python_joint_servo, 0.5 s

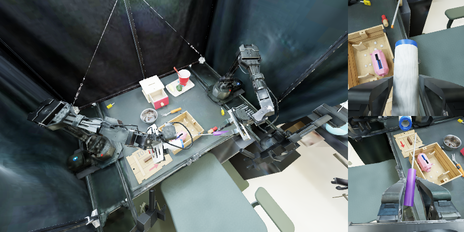R joints 61 11 -5 -55 76 89, -317 -104 256, 24 77 -59, 96 -29 1, 19. L joints -47 -10 11 21 58 -39, -253 140 260, -15 -56 -82, -97 26 1, 39. Camera -434 216 837, 45 -26 -85, -50 -87 0
right.servo_j([1.069, 0.201, -0.081, -0.957, 1.334, 1.554])
right.gripper.move(0.019)
left.servo_j([-0.815, -0.170, 0.186, 0.362, 1.019, -0.672])
left.gripper.move(0.039)

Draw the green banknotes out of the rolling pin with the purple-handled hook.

right.servo_j([1.044, 0.205, -0.106, -0.957, 1.306, 1.526])
right.gripper.move(0.001)
left.gripper.move(0.000)
